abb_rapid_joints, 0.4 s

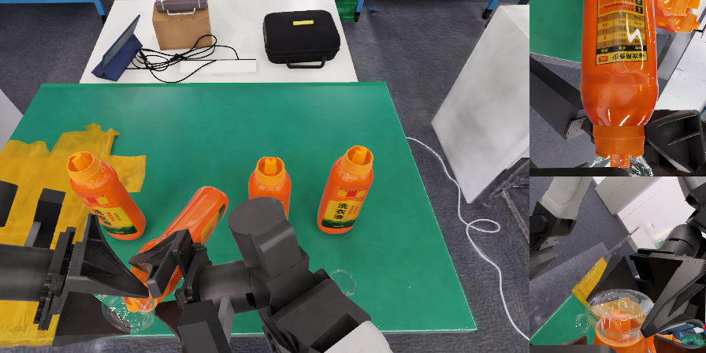R joints 33 75 52 -5 -63 -79, 232 57 297, -15 96 -22, 56 27 78, 74. L joints -8 72 66 -63 55 -48, 191 66 320, 10 -84 -54, 43 -45 78, 63. Camera 108 -92 715, 58 0 -81, 2 -100 1
T_ROB_R: MoveAbsJ [33.2,74.8,51.5,-5.5,-62.5,-79.3], vmax, fine, tool0;
T_ROB_R: g_MoveTo 74.0;
T_ROB_L: MoveAbsJ [-7.8,71.8,65.9,-62.6,54.6,-47.6], vmax, fine, tool0;
T_ROB_L: g_MoveTo 63.3;

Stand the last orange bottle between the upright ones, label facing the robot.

T_ROB_R: MoveAbsJ [33.2,74.8,51.5,-5.5,-62.5,-79.2], vmax, fine, tool0;
T_ROB_R: g_MoveTo 18.4;
T_ROB_L: MoveAbsJ [-7.8,71.8,65.9,-62.6,54.5,-47.4], vmax, fine, tool0;
T_ROB_L: g_MoveTo 23.1;
